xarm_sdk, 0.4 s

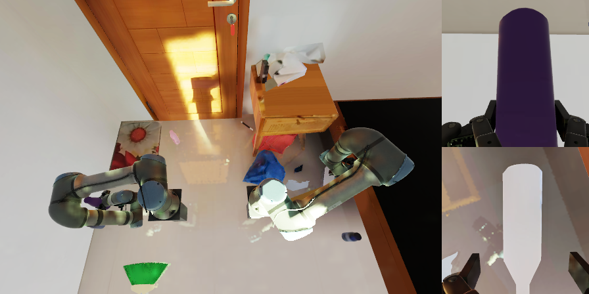R 195 -853 148, 16 -6 -99, -37 -93 -1, 88. L 81 800 143, 0 85 -53, -100 -1 -1, 59. Camera -196 -46 1429, 46 0 -89, -4 -100 -2
right.set_servo_cartesian([195.1, -853.1, 148.5, -179.7, -9.7, -21.5])
right.set_gripper_position(850)
left.set_servo_cartesian([81.0, 800.2, 143.4, -179.1, 58.3, -88.9])
left.set_gripper_position(572)

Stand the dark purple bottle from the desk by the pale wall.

right.set_servo_cartesian([195.2, -853.1, 148.6, -179.7, -9.7, -21.6])
left.set_servo_cartesian([81.5, 824.5, 126.8, -179.2, 57.8, -89.2])
left.set_gripper_position(196)
